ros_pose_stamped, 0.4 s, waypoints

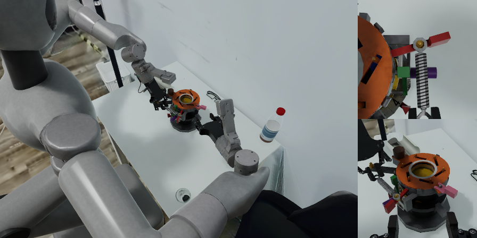R 400 -245 270, 31 90 -31, 94 -33 0, 49. L 379 -19 161, 17 -50 -85, -95 -33 0, 14. Camera 21 -565 878, 39 49 -78, 78 -63 0
right_pose: {position: {x: 0.4000, y: -0.2449, z: 0.2698}, orientation: {x: -0.660, y: -0.468, z: -0.479, w: 0.340}}
right_gripper: {position: 0.0491}
left_pose: {position: {x: 0.3792, y: -0.0187, z: 0.1608}, orientation: {x: 0.783, y: -0.559, z: 0.224, w: 0.158}}
left_gripper: {position: 0.0142}

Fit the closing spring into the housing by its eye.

right_pose: {position: {x: 0.4003, y: -0.2450, z: 0.2699}, orientation: {x: -0.660, y: -0.469, z: -0.479, w: 0.339}}
right_gripper: {position: 0.0501}
left_pose: {position: {x: 0.3798, y: -0.0115, z: 0.1637}, orientation: {x: 0.776, y: -0.576, z: 0.209, w: 0.148}}
left_gripper: {position: 0.0000}
